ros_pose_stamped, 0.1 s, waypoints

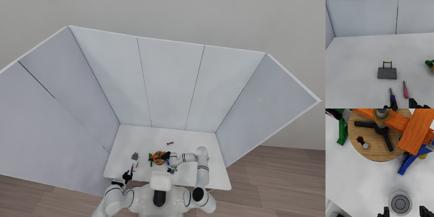R 241 -99 74, 0 0 -100, 55 -84 0, 62. L 218 295 71, 83 -13 -54, -17 -99 -2, 28. Camera -51 -41 1334, 63 2 -77, 2 -100 -2
right_pose: {position: {x: 0.2411, y: -0.0990, z: 0.0736}, orientation: {x: -0.958, y: -0.285, z: 0.000, w: 0.002}}
right_gripper: {position: 0.0615}
left_pose: {position: {x: 0.2179, y: 0.2948, z: 0.0711}, orientation: {x: 0.875, y: -0.078, z: 0.477, w: 0.031}}
left_gripper: {position: 0.0283}

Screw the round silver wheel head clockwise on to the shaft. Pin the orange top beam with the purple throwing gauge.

right_pose: {position: {x: 0.2407, y: -0.0984, z: 0.0739}, orientation: {x: -0.958, y: -0.285, z: 0.001, w: 0.002}}
right_gripper: {position: 0.0620}
left_pose: {position: {x: 0.2257, y: 0.2963, z: 0.0513}, orientation: {x: 0.870, y: -0.061, z: 0.488, w: 0.027}}
left_gripper: {position: 0.0276}
